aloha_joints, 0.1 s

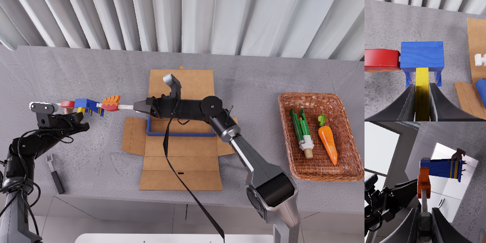R joints 30 121 -108 79 49 -20, 403 125 219, 17 96 -21, 31 -26 -91, 11. L joints 21 81 -61 -54 40 51, 395 319 174, 80 -24 -54, -14 -96 22, 12. Camera -3 -10 854, 49 0 -87, 1 -100 0
[0.361, 1.408, -1.070, -0.942, 0.700, 0.894, 0.12, 0.528, 2.107, -1.887, 1.380, 0.863, -0.344, 0.11]

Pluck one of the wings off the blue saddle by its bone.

[0.363, 1.418, -1.077, -0.931, 0.694, 0.893, 0.00, 0.521, 2.102, -1.884, 1.384, 0.874, -0.348, 0.00]
